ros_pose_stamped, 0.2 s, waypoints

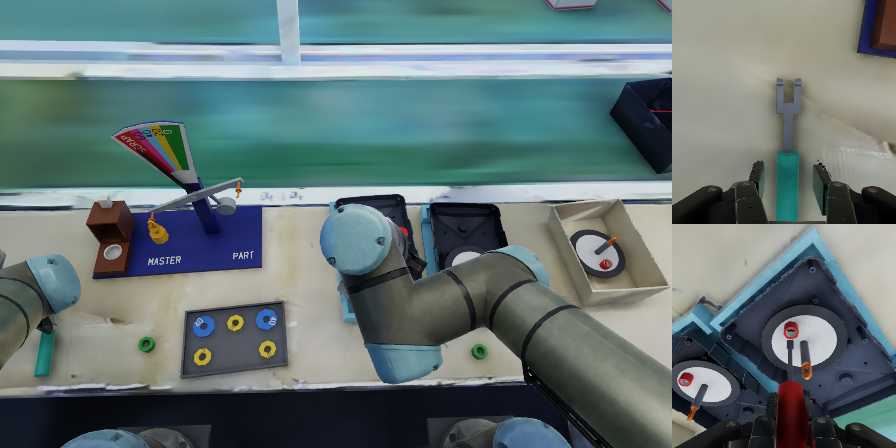R 339 -136 171, 41 -31 -86, 60 80 0, 22. L 242 525 53, 0 0 -100, 19 -98 0, 43. Camera 4 1 799, 53 -5 -85, -3 -100 4
right_pose: {position: {x: 0.3389, y: -0.1359, z: 0.1705}, orientation: {x: 0.301, y: 0.915, z: -0.086, w: 0.255}}
right_gripper: {position: 0.0223}
left_pose: {position: {x: 0.2415, y: 0.5253, z: 0.0530}, orientation: {x: 0.995, y: 0.095, z: -0.001, w: 0.002}}
left_gripper: {position: 0.0427}

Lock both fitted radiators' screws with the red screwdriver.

right_pose: {position: {x: 0.3386, y: -0.1366, z: 0.1731}, orientation: {x: 0.303, y: 0.914, z: -0.086, w: 0.255}}
right_gripper: {position: 0.0004}
left_pose: {position: {x: 0.2413, y: 0.5251, z: 0.0530}, orientation: {x: 0.995, y: 0.095, z: -0.001, w: 0.002}}
left_gripper: {position: 0.0420}
